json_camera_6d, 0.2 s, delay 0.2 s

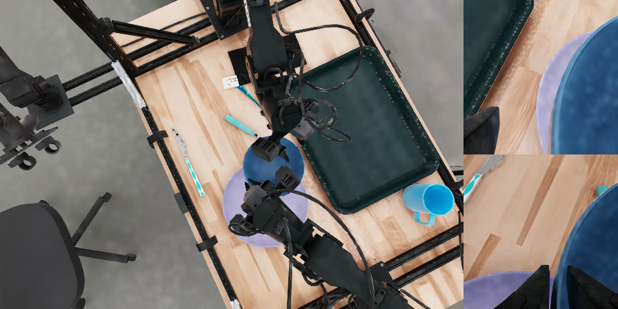R 45 71 647, -44 -48 76, 67 -74 -8, 8. L 151 -12 656, 42 66 62, -69 68 -25, 55. Camera 832, 0 -11 -99
{"right": {"position": [0.045, 0.071, 0.647], "rotation": [-0.599, -0.479, -0.641, 0.672, -0.736, -0.078], "gripper": 0.008}, "left": {"position": [0.151, -0.012, 0.656], "rotation": [0.589, 0.323, -0.741, -0.689, 0.680, -0.251], "gripper": 0.055}}

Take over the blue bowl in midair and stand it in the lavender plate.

{"right": {"position": [0.045, 0.071, 0.647], "rotation": [-0.599, -0.479, -0.641, 0.672, -0.736, -0.078], "gripper": 0.000}, "left": {"position": [0.109, -0.064, 0.589], "rotation": [0.588, 0.326, -0.740, -0.690, 0.680, -0.249], "gripper": 0.056}}
